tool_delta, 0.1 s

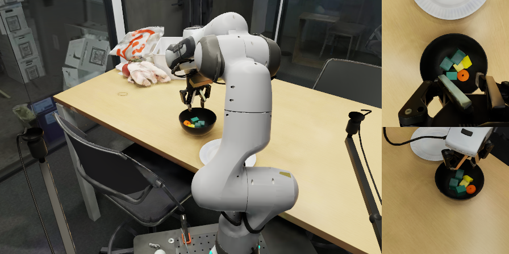R 18 720 1175, 3 100 -6, -89 0 -46, 59. Camera 842, 0 57 82, 100 1 0

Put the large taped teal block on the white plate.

R509504517499500531495
